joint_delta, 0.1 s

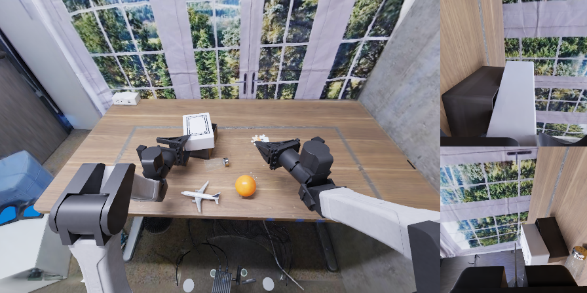R joints 12 93 47 39 -12 89, 448 -72 203, 90 41 -13, -12 -5 -99, 0. L joints 0 120 54 59 12 -89, 536 173 112, 97 -21 -11, 11 -2 99, 68. Camera 17 32 637, 69 2 -72, 2 -100 -1

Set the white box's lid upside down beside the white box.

R500500500500500500499 L501495498512499501484
